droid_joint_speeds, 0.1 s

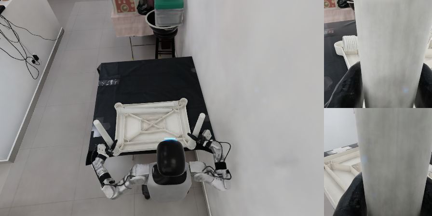R joints 12 -46 -21 -22 50 10 50, 251 -162 202, 64 77 -1, 77 -64 -1, 36. L joints 14 44 29 18 -50 -11 -59, 242 336 161, 91 -40 -5, -40 -92 2, 37. Camera -186 40 1159, 55 -2 -84, -5 -100 -1

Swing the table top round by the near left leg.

[-0.02, 0.02, 0.02, 0.02, -0.01, -0.02, 0.00, 1.00, 0.00, 0.00, 0.00, 0.00, 0.00, 0.00, 0.00, 1.00]
